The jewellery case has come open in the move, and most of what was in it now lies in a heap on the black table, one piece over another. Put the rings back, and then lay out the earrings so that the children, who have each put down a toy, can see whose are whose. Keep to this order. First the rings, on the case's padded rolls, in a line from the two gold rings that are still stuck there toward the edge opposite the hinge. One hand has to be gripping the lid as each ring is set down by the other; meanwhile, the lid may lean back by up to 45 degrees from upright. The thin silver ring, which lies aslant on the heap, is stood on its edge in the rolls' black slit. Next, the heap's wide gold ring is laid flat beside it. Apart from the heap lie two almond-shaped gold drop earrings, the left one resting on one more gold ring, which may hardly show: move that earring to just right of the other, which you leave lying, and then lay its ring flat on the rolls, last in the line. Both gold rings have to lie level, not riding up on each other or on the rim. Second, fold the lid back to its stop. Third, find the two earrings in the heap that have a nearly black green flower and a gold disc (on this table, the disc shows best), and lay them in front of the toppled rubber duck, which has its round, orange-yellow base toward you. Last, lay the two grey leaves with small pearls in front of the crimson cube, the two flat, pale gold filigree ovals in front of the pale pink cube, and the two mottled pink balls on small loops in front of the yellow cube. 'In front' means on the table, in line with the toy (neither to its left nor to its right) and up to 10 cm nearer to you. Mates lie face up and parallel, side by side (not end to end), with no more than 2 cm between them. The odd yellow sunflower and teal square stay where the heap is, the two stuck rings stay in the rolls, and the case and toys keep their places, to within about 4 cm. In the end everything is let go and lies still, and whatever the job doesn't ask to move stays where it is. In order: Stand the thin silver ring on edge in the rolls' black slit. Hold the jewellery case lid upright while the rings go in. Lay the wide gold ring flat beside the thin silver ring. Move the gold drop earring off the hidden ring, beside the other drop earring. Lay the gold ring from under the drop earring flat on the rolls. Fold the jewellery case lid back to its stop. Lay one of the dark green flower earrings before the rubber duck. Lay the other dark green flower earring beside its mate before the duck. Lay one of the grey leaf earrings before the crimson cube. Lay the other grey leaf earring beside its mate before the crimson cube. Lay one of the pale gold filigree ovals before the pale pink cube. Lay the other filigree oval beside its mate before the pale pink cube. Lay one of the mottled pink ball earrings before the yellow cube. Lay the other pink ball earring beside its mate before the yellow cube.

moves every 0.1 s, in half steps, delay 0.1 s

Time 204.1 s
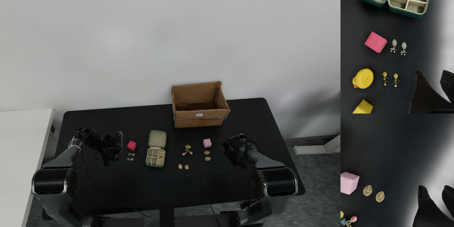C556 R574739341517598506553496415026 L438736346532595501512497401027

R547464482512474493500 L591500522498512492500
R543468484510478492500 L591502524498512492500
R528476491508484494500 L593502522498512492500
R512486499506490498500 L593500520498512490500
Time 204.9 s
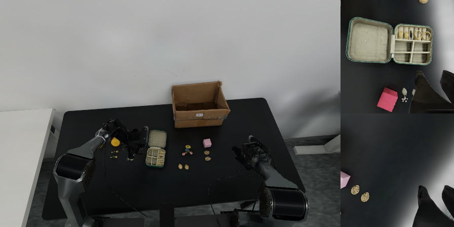C556 R584733337520597514564498423026 L466737354539592496495498400027

R498494504 L593502516496512492500
R498496504 L593504516496512492500
L593506516496514492500
L591512516496514492500
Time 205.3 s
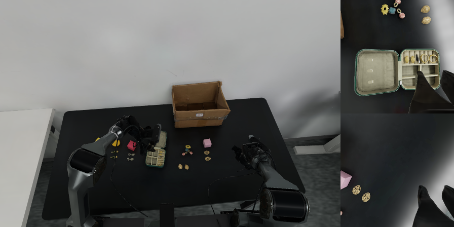C556 R584733337520597515564499424026 L481738357542590493487498401027

L589518516496514492500
L589524514496512492500
L588532512496512492500
L586538512496514492500
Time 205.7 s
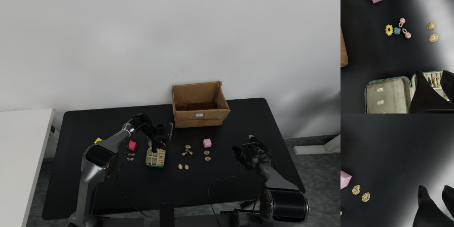C556 R584733337520597515565499424026 L495741361545588489479498402027

L584540512496514492500
L582542510498514490500
L576542507498514490500
L568538505500512492500
